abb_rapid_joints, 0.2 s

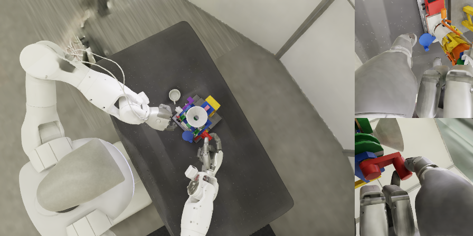R joints 87 -56 -11 97 19 -1 8, 532 -76 321, 14 92 36, -70 -17 70, 15, tips -45 -86 192, -43 -108 192, -23 -77 97, -4 -81 91, 15 -88 82. L joints 138 -42 -48 121 -100 10 -9, 423 79 248, 37 11 -92, 63 -76 16, 51, tips -49 68 200, -47 129 199, -21 75 100, -1 76 94, 18 83 84. Camera 385 -87 1322, 8 14 -99, 87 -50 0
T_ROB_R: MoveAbsJ [86.7,-55.8,-10.7,96.9,18.7,-1.2,8.2], vmax, fine, tool0;
T_ROB_R: g_MoveTo 15.4;
T_ROB_R: Set_thumb [-45.1,-85.9,192.1];
T_ROB_R: Set_index [-42.7,-107.6,192.3];
T_ROB_R: Set_middle [-23.1,-77.4,96.7];
T_ROB_R: Set_ring [-3.6,-80.5,90.8];
T_ROB_R: Set_little [15.5,-87.7,82.0];
T_ROB_L: MoveAbsJ [137.8,-42.5,-47.7,120.8,-100.3,9.7,-8.9], vmax, fine, tool0;
T_ROB_L: g_MoveTo 51.4;
T_ROB_L: Set_thumb [-49.2,67.8,199.7];
T_ROB_L: Set_index [-47.2,129.1,199.0];
T_ROB_L: Set_middle [-20.6,75.4,100.5];
T_ROB_L: Set_ring [-1.0,76.1,94.2];
T_ROB_L: Set_little [18.2,82.8,84.5];

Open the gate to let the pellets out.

T_ROB_R: MoveAbsJ [86.7,-56.6,-10.8,97.9,18.6,-1.6,8.3], vmax, fine, tool0;
T_ROB_R: g_MoveTo 8.1;
T_ROB_R: Set_thumb [-45.4,-85.2,192.5];
T_ROB_L: MoveAbsJ [136.7,-44.4,-48.2,121.1,-98.9,8.9,-10.6], vmax, fine, tool0;
T_ROB_L: g_MoveTo 60.4;
T_ROB_L: Set_thumb [-49.8,66.4,199.9];
T_ROB_L: Set_index [-47.9,130.9,199.2];
T_ROB_L: Set_ring [-1.0,76.1,94.3];
